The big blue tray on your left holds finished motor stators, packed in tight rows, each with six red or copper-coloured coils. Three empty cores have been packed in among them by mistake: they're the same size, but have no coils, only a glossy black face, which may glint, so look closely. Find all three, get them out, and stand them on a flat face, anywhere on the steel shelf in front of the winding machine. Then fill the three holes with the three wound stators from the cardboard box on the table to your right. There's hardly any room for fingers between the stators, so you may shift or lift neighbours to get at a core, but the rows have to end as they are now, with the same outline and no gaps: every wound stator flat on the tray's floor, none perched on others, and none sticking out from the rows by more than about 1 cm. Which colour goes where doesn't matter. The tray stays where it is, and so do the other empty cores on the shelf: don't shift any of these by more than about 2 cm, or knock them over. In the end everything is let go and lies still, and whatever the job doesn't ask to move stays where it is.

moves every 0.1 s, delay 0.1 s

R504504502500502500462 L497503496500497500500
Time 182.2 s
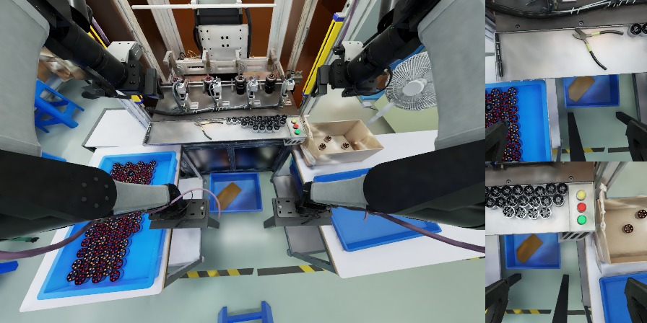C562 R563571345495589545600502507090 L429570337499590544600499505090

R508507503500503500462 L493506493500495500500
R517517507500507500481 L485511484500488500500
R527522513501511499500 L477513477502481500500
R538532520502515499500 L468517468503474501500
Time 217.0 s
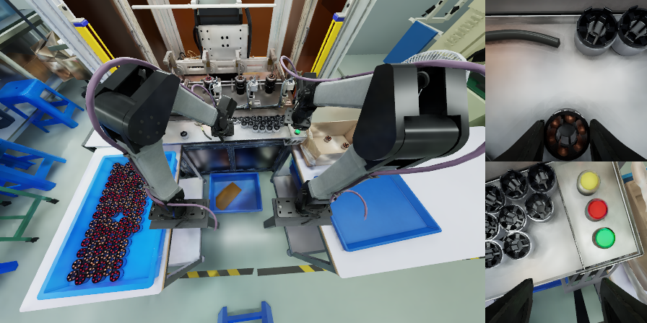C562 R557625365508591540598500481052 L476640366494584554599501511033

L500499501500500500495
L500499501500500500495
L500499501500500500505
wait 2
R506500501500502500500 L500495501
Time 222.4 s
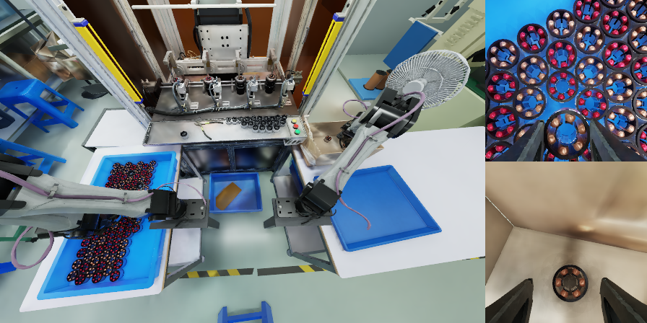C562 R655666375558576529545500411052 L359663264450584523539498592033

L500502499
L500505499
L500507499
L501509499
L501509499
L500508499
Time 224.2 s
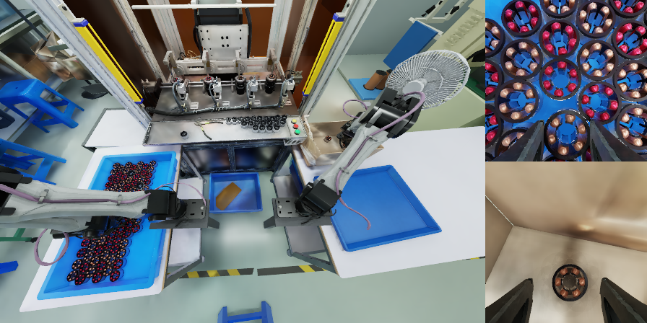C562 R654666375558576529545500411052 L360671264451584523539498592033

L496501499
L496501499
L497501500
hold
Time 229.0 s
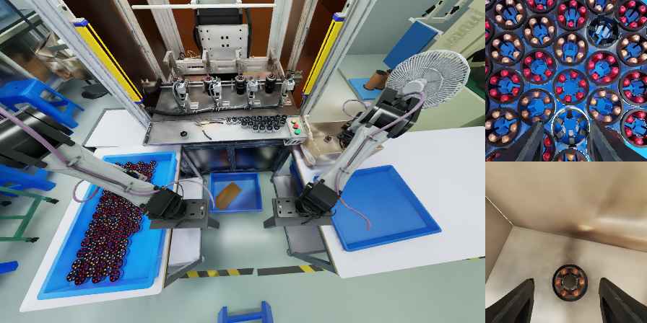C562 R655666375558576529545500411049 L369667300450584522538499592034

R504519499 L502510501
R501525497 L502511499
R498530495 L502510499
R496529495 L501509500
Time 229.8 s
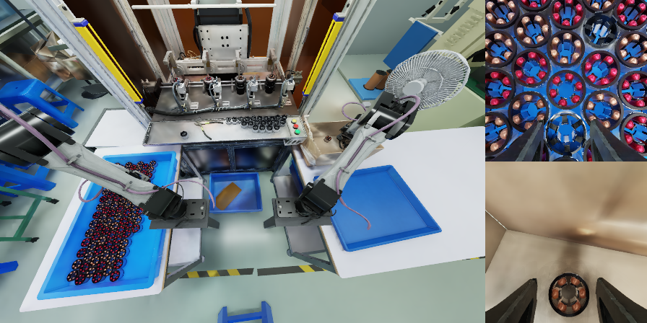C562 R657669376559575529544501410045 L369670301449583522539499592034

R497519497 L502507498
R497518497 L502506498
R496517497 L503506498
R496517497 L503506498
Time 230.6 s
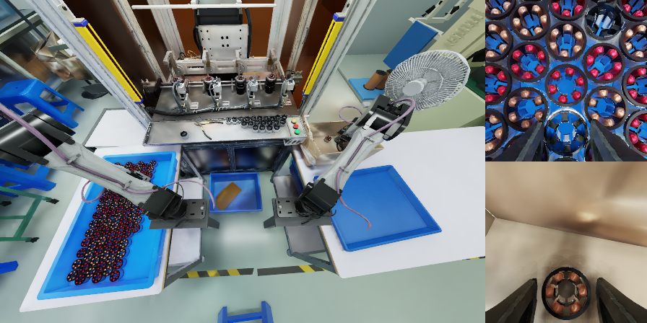C562 R656674375558576528544500410045 L370672301450584522538499592034

hold
hold
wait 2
R500500500500500500495 L500500500500500500495
R500500499500501500495 L500500500500500500495
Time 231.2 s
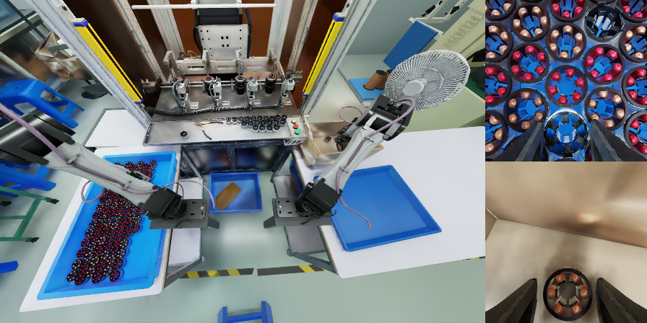C562 R656674375558576529545500411044 L370672301450584522538499592034

R500500499500501500490 L500500500500500500490
R500500499500501500490 L500500500500500500495
R500500499500501500490 L500500500500500500495
R500500500500500500490 L500500500500500500495
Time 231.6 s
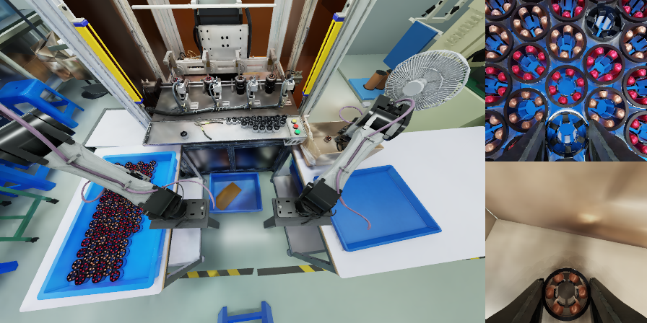C562 R656674375558576529545500411034 L370672301450584522538499592032

R500500499500500500495 L500500500500500500505
R500500500500500500495
R500500500500500500495
R500500500500500500505
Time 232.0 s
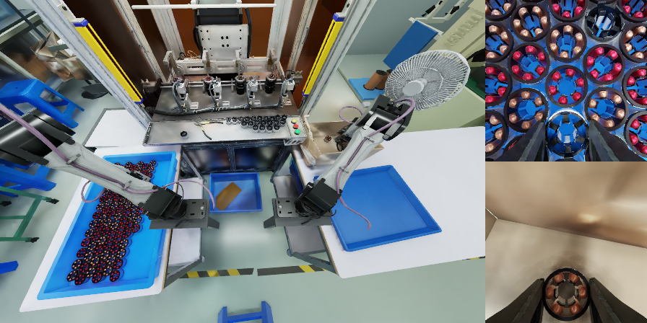C562 R656674375558576529545500411034 L370672301450584522538499592032

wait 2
R500496500 L500499500
R500492500 L499498500
R500481500 L498493501
R500471499 L498489501
R499452499 L499485501
R501435502 L498481501
R504421505 L499479500
R504418505502500498500 L501479499500501500500
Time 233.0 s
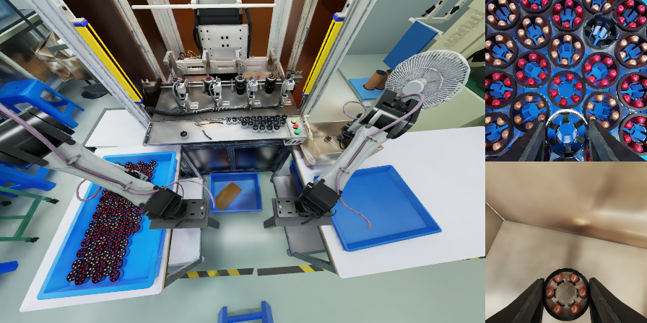C562 R655665375557577528545499411034 L369668301450584522538499592032

R501424501 L504472499499504499500
R499428499499498500500 L506465499499506499500
R497434499499494500500 L516456508499510498500
R495436500500490500500 L525452516499512497500
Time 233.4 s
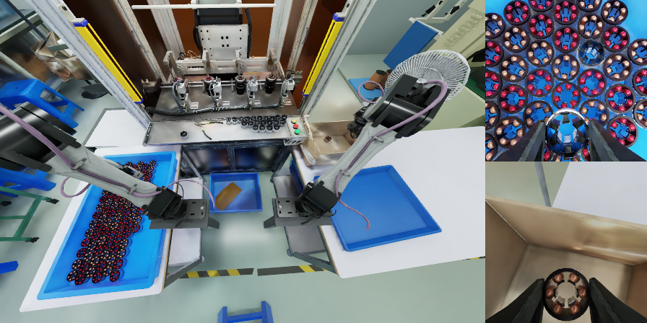C562 R656645375558576529545500411034 L367658302447582523540500592032

R480446500500486500500 L541454530498515495500
R466453501501484499500 L552458541497517494500
R442466500500481499500 L556464547496516493500
R425477500500479500500 L553467547496513494500
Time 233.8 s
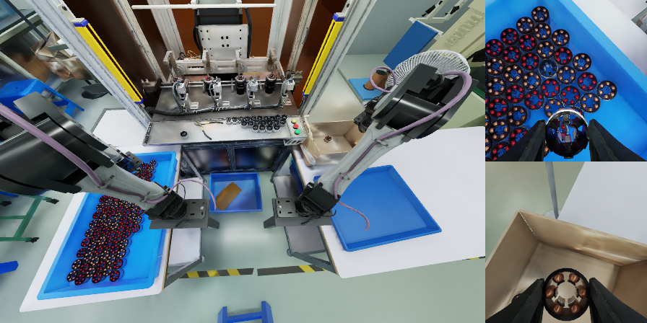C562 R651632373555577534554500416034 L377641315451581534556499583032

R413481505501477499500 L551473548496511495500
R412479508504476498500 L550478549496509496500
R415476508506476497500 L548483551497508498500
R418474508507477497500 L545486553498507499500
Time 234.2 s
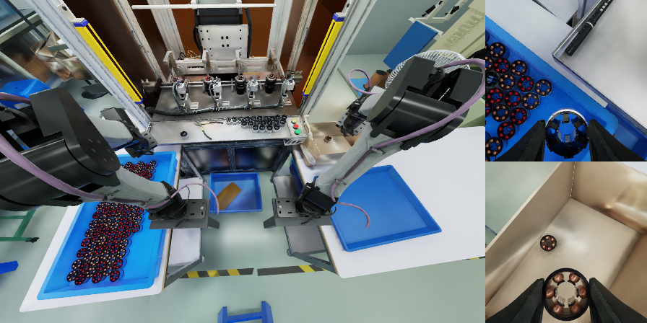C562 R623632369543580542571498430034 L394632336461583541572499570032

R418476507507478497500 L539491548497506499500
R416479506506478497500 L534492544498505500500
R415482503505478498500 L523498533499503500500
R416483501505479498500 L516504525499501501500
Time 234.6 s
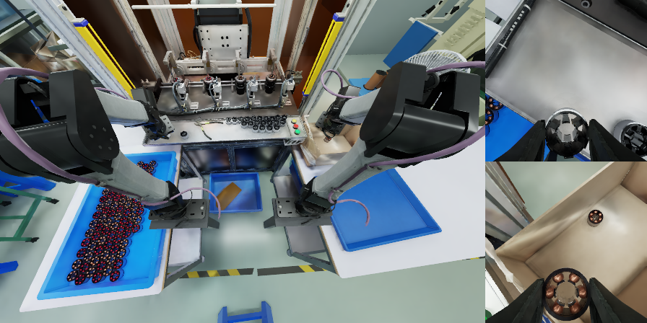C562 R596628368532578553586499449034 L408630355468584544580499560032

R417484500504480499500 L507513512
R418486498504482499500 L501516507
R419490497503483499500 L497512505502498501500
R420494494502484500500 L497509504503499501500
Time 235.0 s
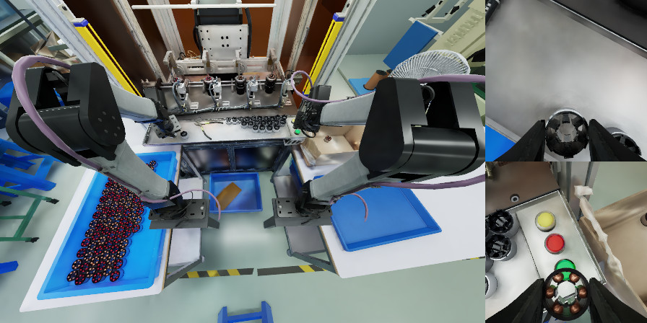C562 R567625368517577562596500473034 L411635359469585542581500559032

R421496494501484500500 L498508501
R422496495501484500500 L499507500
R422497497501485500500 L499504500
R421498501501485499500 L499502499
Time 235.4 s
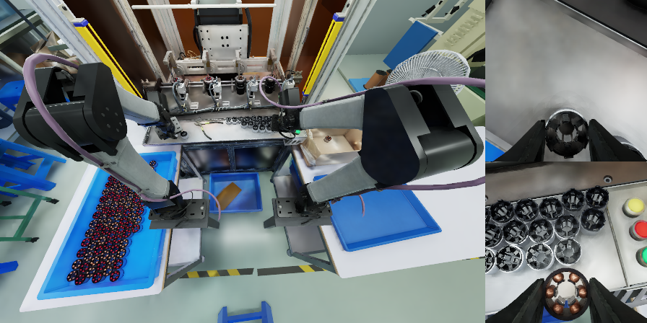C562 R539626365502577564600500496034 L411638360468584543580500559032

R420498505502485500500
R420497505502484500500 L499500498
R420496505503484500500 L499501498
R417495506503484501500 L499501497
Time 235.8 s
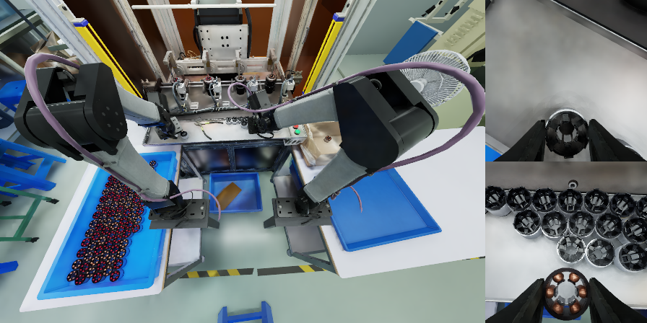C562 R512628364489578562598499518034 L411638360468584544580499559032

R419495505503484501500 L499501498
R423495504503485501500
R438500502502486501500
R449505501501487500500
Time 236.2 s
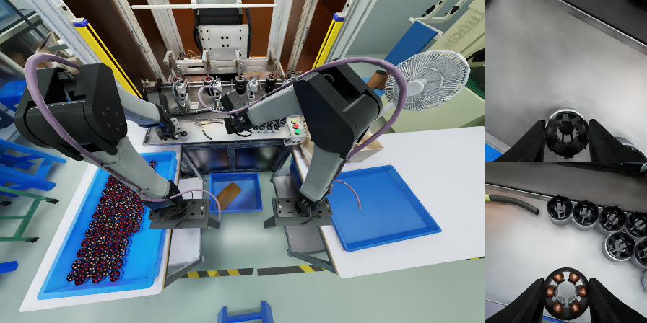C562 R486629365477576561594500535034 L411639359468584544580499559032

R467512499501491500500
R476515500501494500500
R484517499502496501500
R487517500502497502500
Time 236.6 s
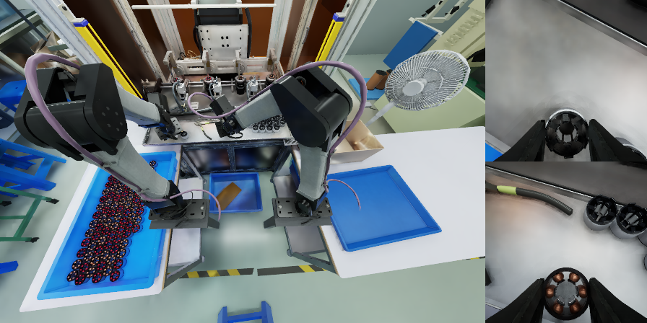C562 R478635365475578558591499542034 L411638359468584544580500560032

R489513501503497502500
R491511499502498502500
R492509497502498501500
R493508497501498501500
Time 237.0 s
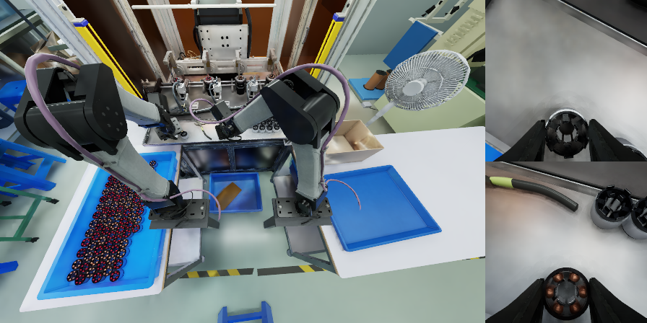C562 R476640366474577558591499542034 L411638359468584544580500560032

R493505496
R494503496
R495502496
R495501495
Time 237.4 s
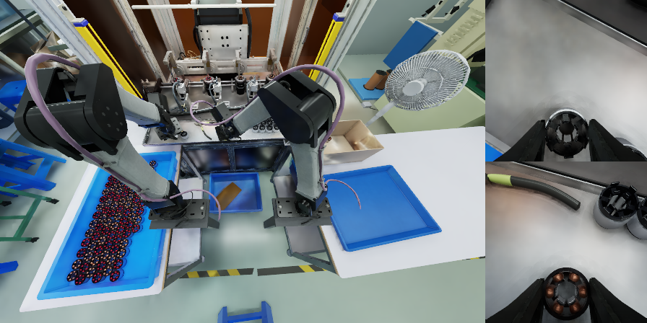C562 R476641366473576559591500542034 L411638359468584544580500560032

R495502495
R495502495
R496501496
R497501497
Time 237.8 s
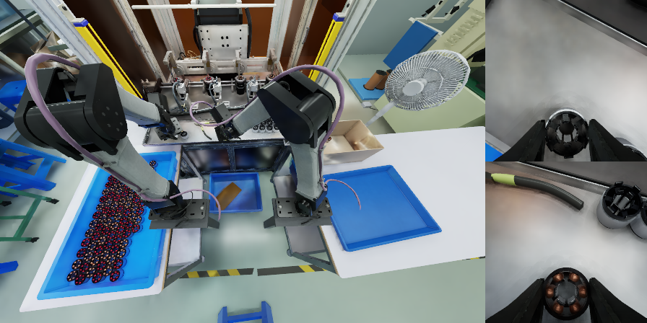C562 R475641365473576559590500543034 L411638359468584544580500560032

hold
hold
hold
hold
R500500500500499500519 L500499500500500500514
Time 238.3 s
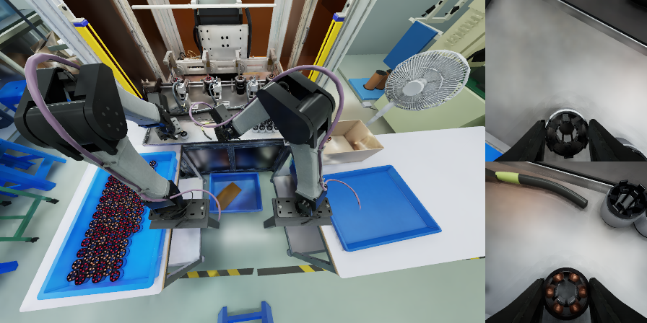C562 R475641365472576559590500543034 L411638359468584544580500560032

R500500500500499500519 L500499500500500500512
R500500500500499500512 L500499500500500500507
hold
R502501499
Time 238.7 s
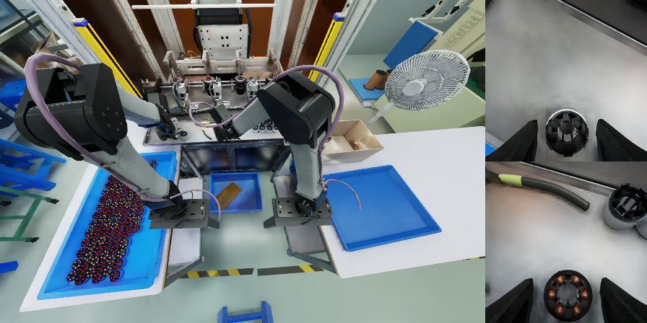C562 R474641365471576559590500544052 L411638359468584544580500560044

R502501499
R502495500499502500500 L500494500500501500500
R501487500499503500500 L500488500500502500500
R502472501498506500500 L503478500500505500500
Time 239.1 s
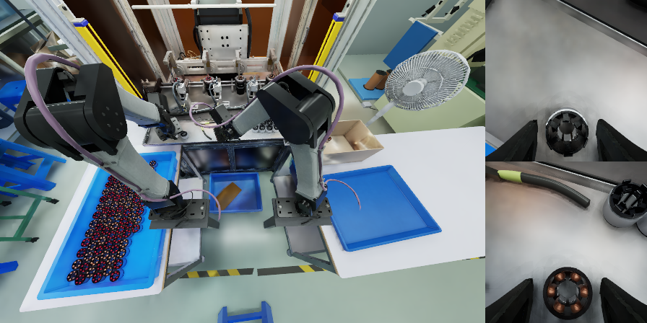C562 R475642365472576558590500544052 L411638359468584544580500560044

R502455502497509500500 L506470501500508500500
R510444504498512501500 L518473503499510500508
R520440504498514502500 L529481504499512499508
R545458500496516500500 L548493503497514499500
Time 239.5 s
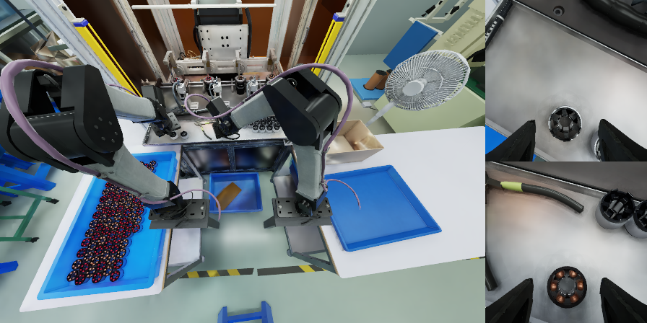C562 R475634365475579556592501540052 L412630360468582547583499556049

R563475499494517499500 L561500503497516499500
R584488500493520498500 L571501503497516499500
R592494497492520498500 L574500502498515499500
R590493495492519499500 L574500501498514500500
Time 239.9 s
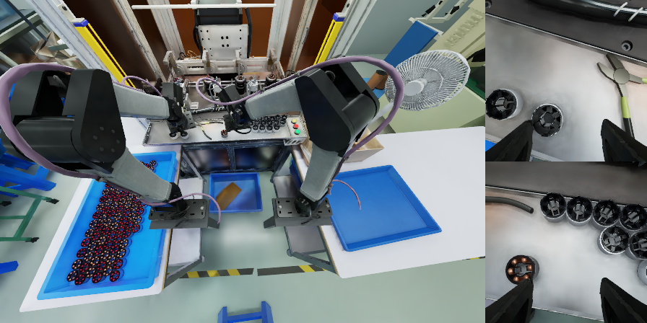C562 R493627366485582555597501524052 L433629362479583551592500539051

R586490495492518500500 L573499504499513500500
R585490495493517500500 L569499507499512500500
R585492493492516500500 L566503507499511500500
R583494491492514500500 L554507504498509501500
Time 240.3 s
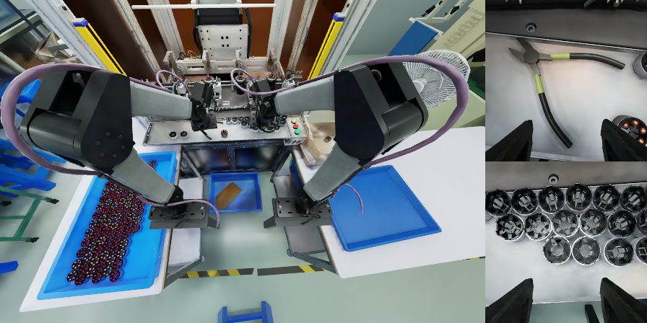C562 R522626367497586551600502502052 L459627365489583555598499521051

R579494490492513500500 L545509502497508502500
R566494490492510500500 L529512502497505502500
R556495490493508500500 L519516503498502502500
R537494491495505500500 L508519502
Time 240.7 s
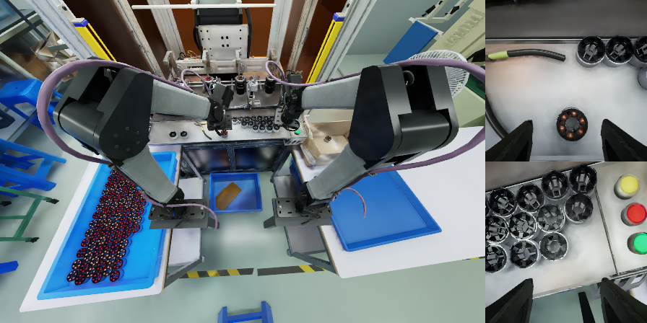C562 R548627367506590544599501485052 L475629366495583555599499510051

R526492495497503500500 L505519503
R513490497 L504513503
R507489500 L503510502
R503488501 L501509500
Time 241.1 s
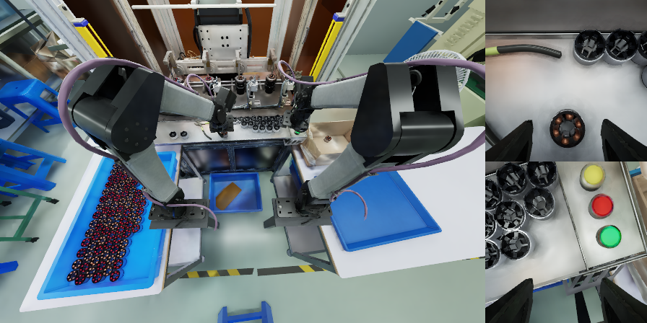C562 R556628365508592540598500481052 L476632366494583555599500511051

R503488502 L500509499
R503488502 L500510498
R503488502 L500510498
R503489502 L500509498
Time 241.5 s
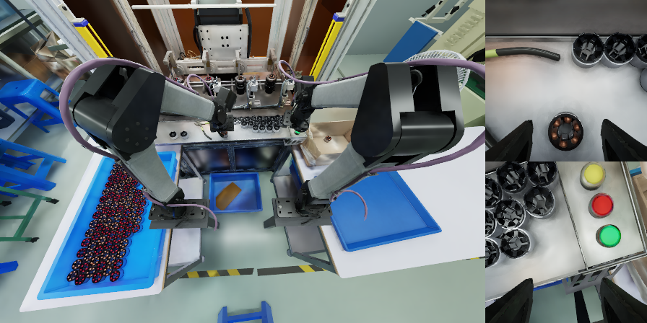C562 R556627365508592539598500481052 L476632367494583556599500511051

R502491500 L500506498
R501494500 L500502499
R500498500
hold
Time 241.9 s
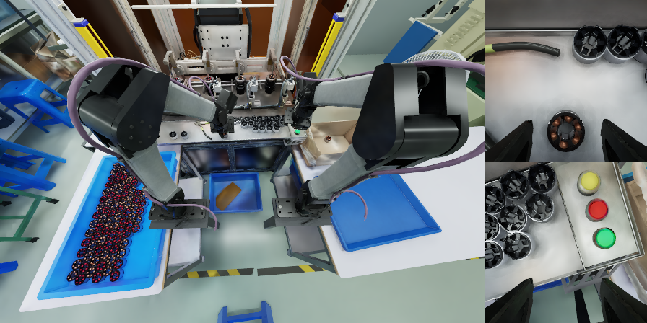C562 R557625366508591540598500481052 L476634366493583555599501511051

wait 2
L499504498
L499508497
L500507498
L501507499
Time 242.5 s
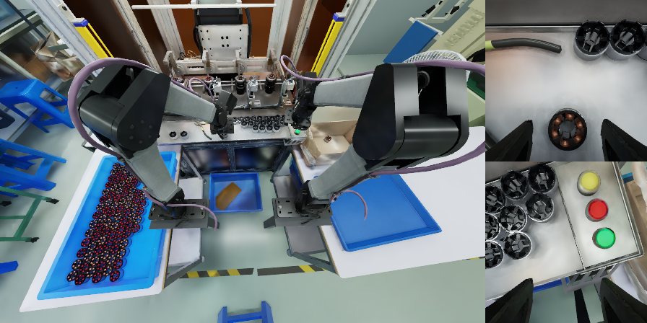C562 R557625366508591540598500481052 L476635365493584554599501511051

L501506501
L501506500
L500506500
L501506501
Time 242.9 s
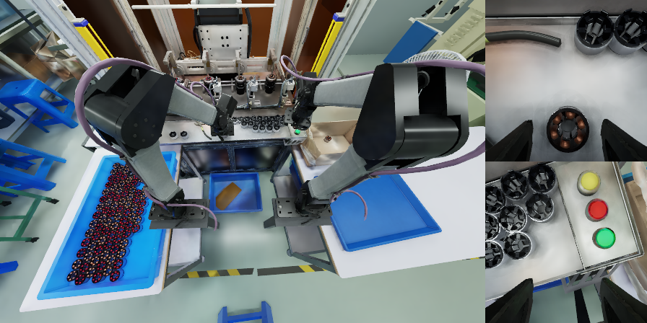C562 R557625366508591540598500481052 L476638365493584554599501511051

L501505502
L501505502
L500502501
hold
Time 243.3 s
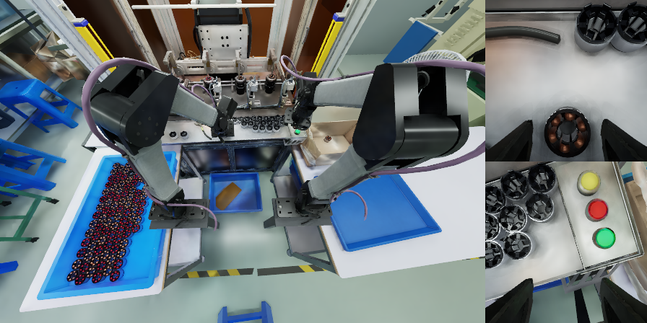C562 R557625366508591540598500481052 L476640365493584554599501511051

L500500501500500499495
L500499501500500499495
L500499501500500499490
L501500501500501499490
